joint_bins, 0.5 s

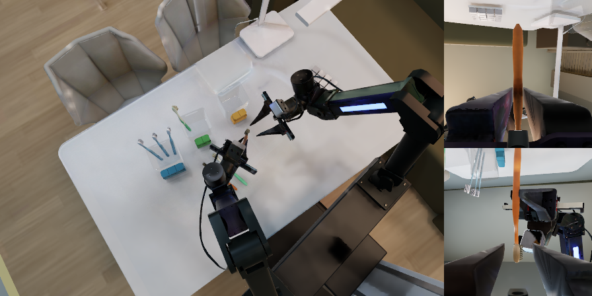R joints 4 111 49 29 -68 -33, 378 -54 289, 22 95 -20, -97 23 4, 36. L joints -20 130 49 60 53 17, 383 -16 219, 28 -93 -22, 96 29 -2, 11. Camera 285 172 1032, 16 -14 -98, -67 -74 0

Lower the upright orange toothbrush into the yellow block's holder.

140 141 131 157 137 148 108 128 128 128 128 128 128 0
